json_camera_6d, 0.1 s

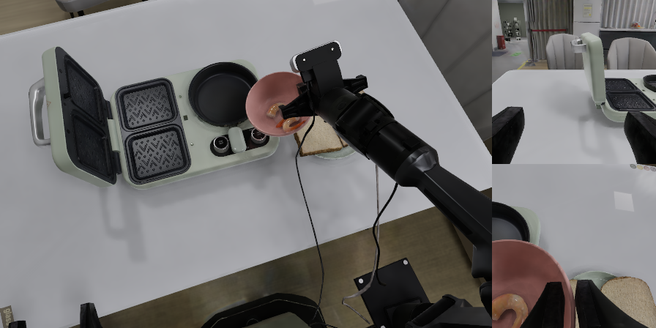R 118 -146 661, -18 -43 89, 93 -36 2, 8. L -286 233 518, -24 -89 38, 97 -21 11, 83. Camera 760, 0 -35 -94
{"right": {"position": [0.118, -0.146, 0.661], "rotation": [-0.312, -0.831, -0.462, 0.933, -0.360, 0.018], "gripper": 0.008}, "left": {"position": [-0.286, 0.233, 0.518], "rotation": [0.017, -0.392, -0.920, 0.971, -0.215, 0.109], "gripper": 0.083}}

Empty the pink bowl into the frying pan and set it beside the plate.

{"right": {"position": [0.120, -0.149, 0.651], "rotation": [-0.315, -0.820, -0.478, 0.932, -0.362, 0.005], "gripper": 0.000}, "left": {"position": [-0.286, 0.233, 0.518], "rotation": [0.017, -0.391, -0.920, 0.971, -0.215, 0.109], "gripper": 0.083}}
